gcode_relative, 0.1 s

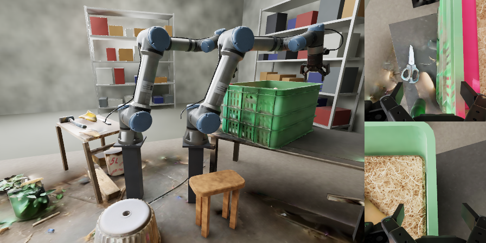R 127 -929 772, 24 -29 -93, -78 -63 0, 87. L 314 -443 781, 25 -28 -93, -75 -66 0, 87. Camera -1091 -140 861, 96 2 -28, 2 -100 0

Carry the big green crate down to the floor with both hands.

T1 G91 G1 X0.0 Y0.0 Z0.0 A0.0 B0.0 C0.0 S87.6
T2 G91 G1 X-7.3 Y-5.6 Z-1.7 A0.1 B-0.3 C-0.3 S87.5
